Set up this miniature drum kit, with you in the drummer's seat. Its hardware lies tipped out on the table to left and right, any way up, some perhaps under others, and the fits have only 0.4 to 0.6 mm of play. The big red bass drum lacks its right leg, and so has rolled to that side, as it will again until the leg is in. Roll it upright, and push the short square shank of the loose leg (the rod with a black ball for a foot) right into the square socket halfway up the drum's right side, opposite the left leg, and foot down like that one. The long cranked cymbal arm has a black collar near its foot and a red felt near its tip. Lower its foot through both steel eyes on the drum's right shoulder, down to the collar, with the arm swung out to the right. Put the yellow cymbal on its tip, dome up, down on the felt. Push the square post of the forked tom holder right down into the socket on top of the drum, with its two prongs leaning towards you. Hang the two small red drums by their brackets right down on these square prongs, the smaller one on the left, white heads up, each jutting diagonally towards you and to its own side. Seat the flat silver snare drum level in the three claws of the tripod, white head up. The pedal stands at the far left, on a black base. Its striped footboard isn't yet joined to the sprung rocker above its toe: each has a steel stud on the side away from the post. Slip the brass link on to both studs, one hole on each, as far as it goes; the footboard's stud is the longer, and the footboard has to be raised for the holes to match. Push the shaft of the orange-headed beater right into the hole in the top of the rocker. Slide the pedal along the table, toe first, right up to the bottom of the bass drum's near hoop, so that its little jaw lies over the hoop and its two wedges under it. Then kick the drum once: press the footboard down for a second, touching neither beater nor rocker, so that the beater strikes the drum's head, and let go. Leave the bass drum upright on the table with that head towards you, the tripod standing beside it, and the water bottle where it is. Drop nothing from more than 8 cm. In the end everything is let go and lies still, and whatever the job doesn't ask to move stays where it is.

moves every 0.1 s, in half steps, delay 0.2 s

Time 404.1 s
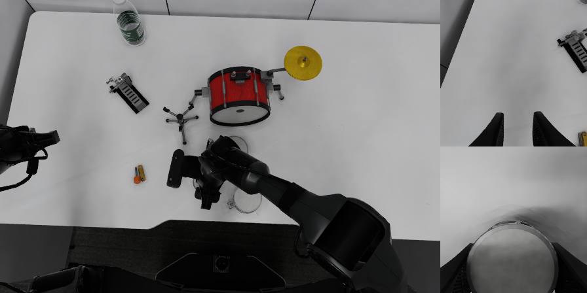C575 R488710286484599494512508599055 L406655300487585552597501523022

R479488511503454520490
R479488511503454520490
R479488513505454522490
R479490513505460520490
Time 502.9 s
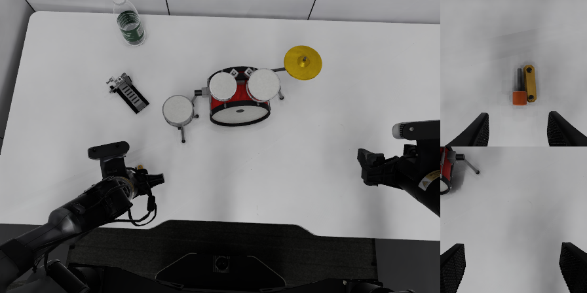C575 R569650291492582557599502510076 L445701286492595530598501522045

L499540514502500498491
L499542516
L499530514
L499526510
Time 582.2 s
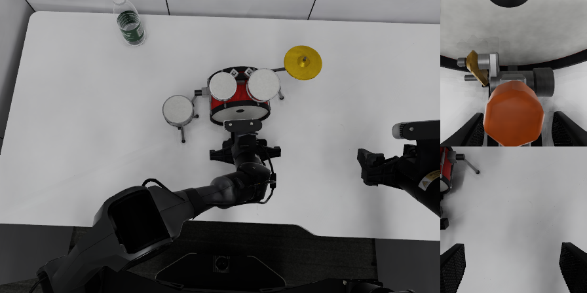C575 R569651291492582557599503510076 L511712314497580560600499505053

L486484505508496503460
L486496507504496504469
L488502507502496504488
L488504507
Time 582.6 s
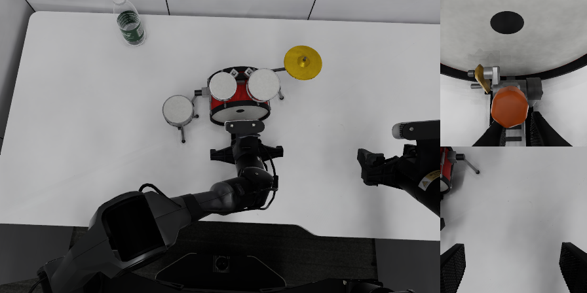C575 R569651291492582557599503510076 L511707314497576565600499505013

L488506507
L488512507
L488520507
L488520507
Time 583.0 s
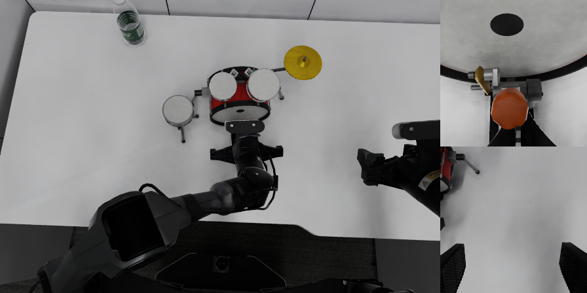C575 R569651291492582557599503510076 L511706314498576565600499505003

L488522505
L490524505
L490524505
L490526503
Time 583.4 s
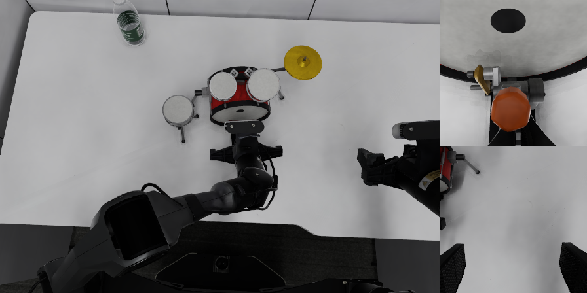C575 R569651291492582557599503510076 L511708314497575566600499505003

L492528503
L492524503
L490520503
L490518503
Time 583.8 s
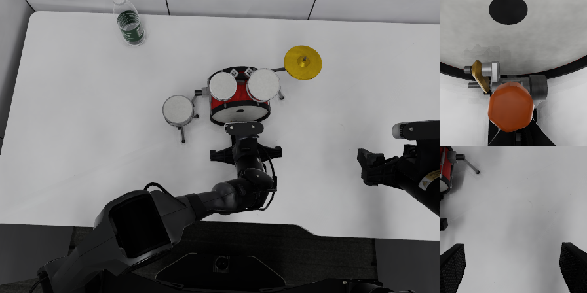C575 R569651291492582557599503510076 L511710314497575566600500506003

L490518503
L490518503
L490518501
L490516501
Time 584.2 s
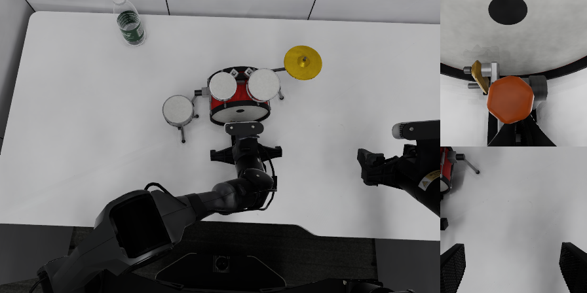C575 R569651291492582557599503510076 L511710315497575566600499506003

L492512501
L492510499
L494508498
L496506498
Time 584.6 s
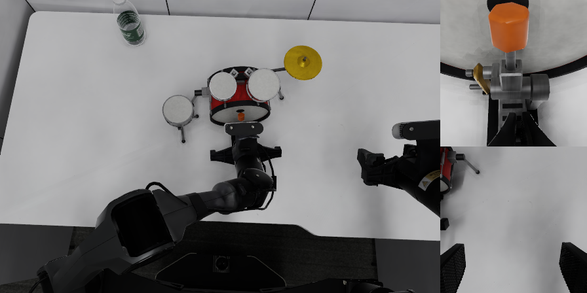C575 R569651291492582557599503510076 L511711315496575566600500506003

L496504498
L496504498
L496504498
L496504498
L496504498
L496502498
L498502498
L498502498
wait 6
L498488500
L498476498
L497462492
L499450488
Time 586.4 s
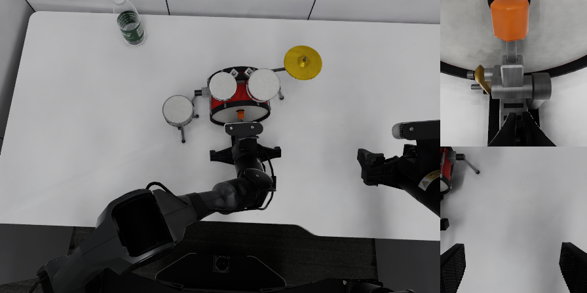C575 R569651291492582557599503510076 L510711315496575566600500506003

L507428480
L514412471502502494500
L518392467501502492500
L520378467503504490500
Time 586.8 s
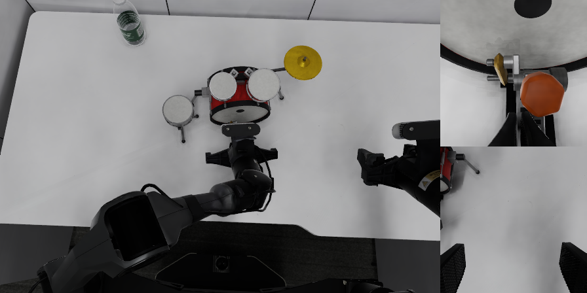C575 R569651291492582557599503510076 L507708312492577564600504508003

L503374478501504492500
L489376489499504492500
L460386507496504494540
L437396520494504494540
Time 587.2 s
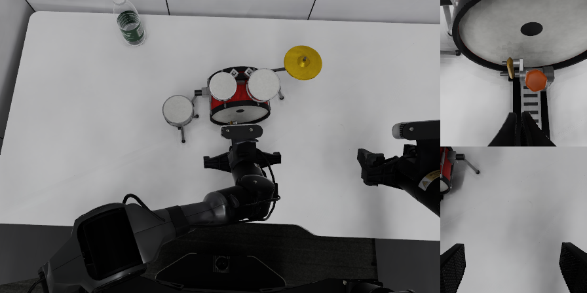C575 R569651291492582557599503510076 L506694306492578562600505507003

L426410527494504494540
L426422527494504494522
L433428522496504494509
L437430516495508492500
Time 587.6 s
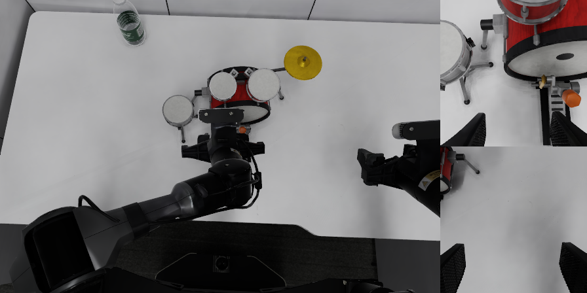C575 R569651291492582557599503510076 L494683308491582557600506507054

L437430514497508490500
L437430512499510488500
L438432508501510488500
L438432506503512488500
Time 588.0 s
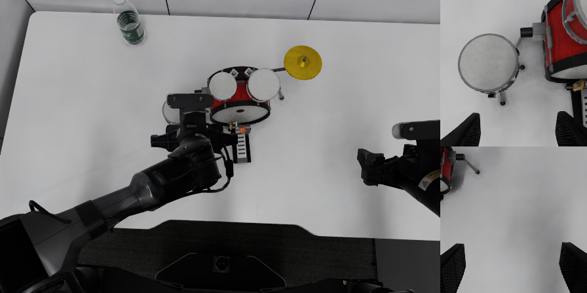C575 R569651291492582557599503510076 L481676310491586551600508505059

L440432504505512486500
L440430500507514486500
L439432494509514485500
L439432492511514485500
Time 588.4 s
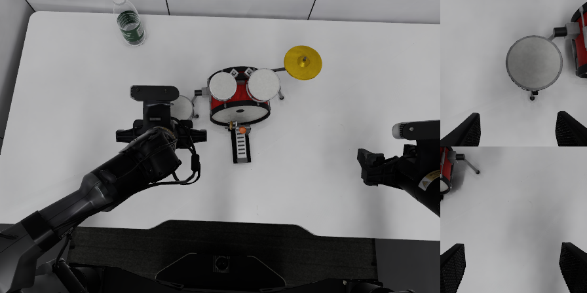C575 R569651291492582557599503510076 L467671309493588547600507502059

L441432488515516485500
L443432484517516485500
L445432482519516487500
L446434477525518488500
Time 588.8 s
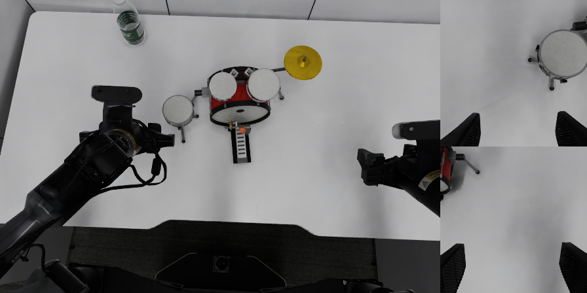C575 R569651291492582557599503510076 L454665305499589546600503497059

L450436473529518490500
L456438475529516490500
L471444486526512492500
L479448489526512494500
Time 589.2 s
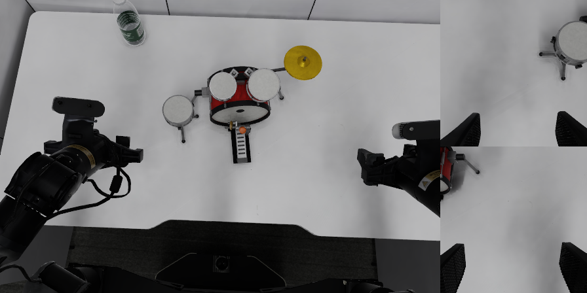C575 R569651291492582557599503510076 L443660298506586550599500489059

L483450491528510494500
L485450491528510494500
L488452495526508496500
L492452499524508496500
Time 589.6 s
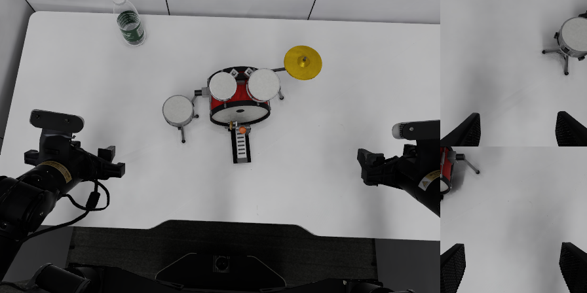C575 R569651291492582557599503510076 L438658294509583554599499485059

L494454500524506496500
L494456500524506496500
L494456502524506496500
L492454503524506496500
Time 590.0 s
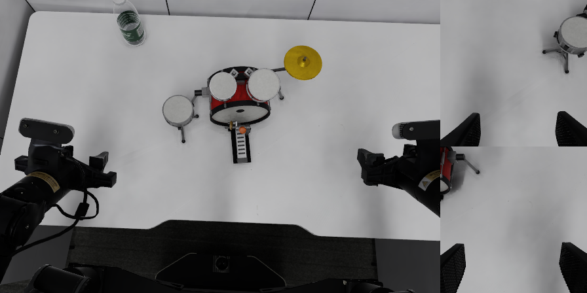C575 R569651291492582557599503510076 L435657291511581557598499482059

L496456504522504497500
L501458508520502497500
L501460512518502497500
L503460512518502497500
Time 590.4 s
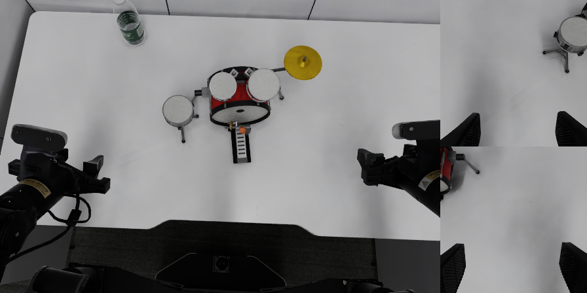C575 R569651291492582557599503510076 L434656290513579559598499480059

L503460512518502499500
L503460512518500499500
L501464512516500499500
L499472510512500499500
